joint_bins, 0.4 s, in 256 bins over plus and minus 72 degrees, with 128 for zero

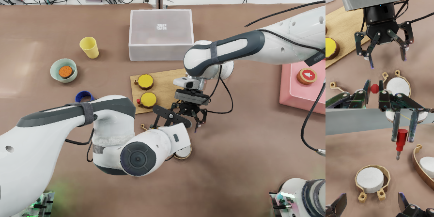R joints 9 44 33 -109 21 112 -139, 255 -97 51, -80 19 -56, 23 97 0, 84. L joints -118 20 44 -133 18 165 -67, 213 -40 140, 41 -21 -89, -47 -88 0, 13. Camera 19 -15 867, 37 1 -93, 0 -100 0

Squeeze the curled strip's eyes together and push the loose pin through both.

127 128 129 128 127 128 128 255 124 140 124 140 119 116 113 0
